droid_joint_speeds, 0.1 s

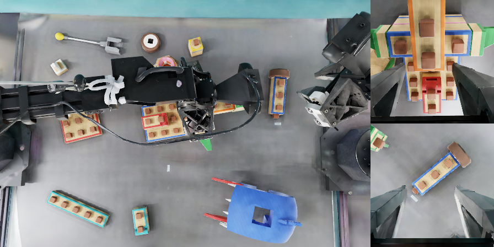R joints -30 -40 47 -6 59 16, 131 -276 198, 28 31 -91, 72 -69 -1, 47. L joints 10 29 -20 1 64 -1, 95 -43 124, 2 -5 -100, -98 -18 -1, 47. Camera -13 -23 721, 12 0 -99, 2 -100 0

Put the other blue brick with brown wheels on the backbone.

[0.17, 0.11, 0.02, -0.18, -0.02, 0.49, 0.28, 0.04, -0.44, 0.73, -0.05, -0.32, 0.07, 0.00]
